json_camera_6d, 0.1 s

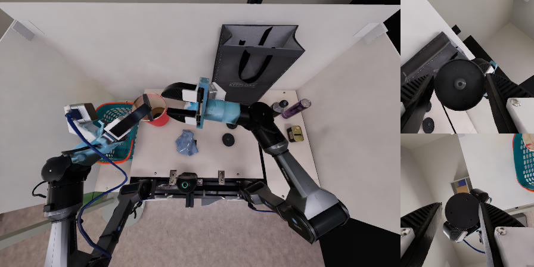R -88 -85 317, -98 -17 3, -7 55 83, 53. L -147 -68 304, 76 -65 9, 35 29 -89, 72. Camera 690, 0 -28 -96
{"right": {"position": [-0.088, -0.085, 0.317], "rotation": [0.160, -0.819, 0.551, -0.065, 0.548, 0.834], "gripper": 0.053}, "left": {"position": [-0.147, -0.068, 0.304], "rotation": [-0.550, -0.706, -0.447, 0.354, 0.287, -0.890], "gripper": 0.072}}

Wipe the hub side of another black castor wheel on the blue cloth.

{"right": {"position": [-0.085, -0.083, 0.351], "rotation": [0.173, -0.876, 0.450, -0.011, 0.455, 0.890], "gripper": 0.028}, "left": {"position": [-0.136, -0.052, 0.338], "rotation": [-0.404, -0.741, -0.536, 0.445, 0.353, -0.823], "gripper": 0.055}}
